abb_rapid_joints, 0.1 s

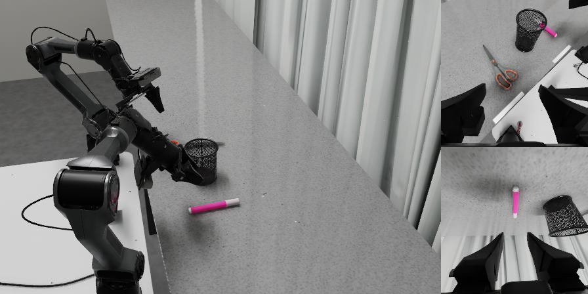R joints 70 64 -49 -44 68 -101, 201 -144 123, 69 0 -73, -1 100 -1, 44. L joints -42 37 -38 -2 56 2, 137 174 117, 44 -43 -79, -71 -71 0, 99. Camera 26 -1061 808, 21 81 -55, 97 -26 0
T_ROB_R: MoveAbsJ [69.9,63.5,-49.5,-44.0,67.8,-101.3], vmax, fine, tool0;
T_ROB_R: g_MoveTo 44.4;
T_ROB_L: MoveAbsJ [-42.2,37.5,-38.3,-2.4,55.7,2.1], vmax, fine, tool0;
T_ROB_L: g_MoveTo 99.3;

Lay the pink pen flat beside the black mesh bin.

Stop;
